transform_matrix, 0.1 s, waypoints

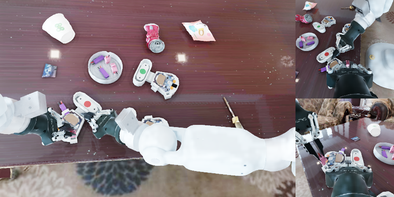R 496 210 20, 53 62 -58, 76 -65 0, 0. L 420 237 75, 9 -56 -82, -99 -16 0, 12. Camera 156 200 866, 41 -21 -89, -10 -98 19
right matrix: 0.377 0.763 0.525 0.496 0.440 -0.647 0.623 0.210 0.815 -0.004 -0.580 0.020; gripper: 0.000
left matrix: 0.131 -0.987 0.093 0.420 -0.813 -0.160 -0.560 0.237 0.568 -0.002 -0.823 0.075; gripper: 0.012

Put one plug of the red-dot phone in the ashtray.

left matrix: 0.122 -0.988 0.091 0.422 -0.812 -0.152 -0.564 0.236 0.571 -0.005 -0.821 0.078; gripper: 0.000
